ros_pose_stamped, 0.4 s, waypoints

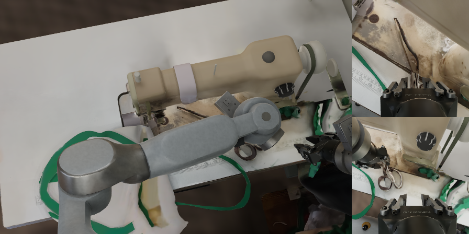R 345 -299 132, 45 14 -88, 29 -96 0, 33. L 442 -156 26, 25 0 -97, 51 -85 13, 33. Camera 123 70 1162, 33 -8 -94, -23 -97 0
right_pose: {position: {x: 0.3448, y: -0.2990, z: 0.1324}, orientation: {x: -0.960, y: -0.141, z: -0.238, w: 0.037}}
right_gripper: {position: 0.0328}
left_pose: {position: {x: 0.4421, y: -0.1559, z: 0.0259}, orientation: {x: 0.954, y: 0.271, z: 0.124, w: 0.034}}
left_gripper: {position: 0.0333}

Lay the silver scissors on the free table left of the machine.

right_pose: {position: {x: 0.3447, y: -0.2989, z: 0.1323}, orientation: {x: -0.960, y: -0.141, z: -0.238, w: 0.037}}
right_gripper: {position: 0.0343}
left_pose: {position: {x: 0.4443, y: -0.1557, z: 0.0156}, orientation: {x: 0.954, y: 0.269, z: 0.125, w: 0.033}}
left_gripper: {position: 0.0340}
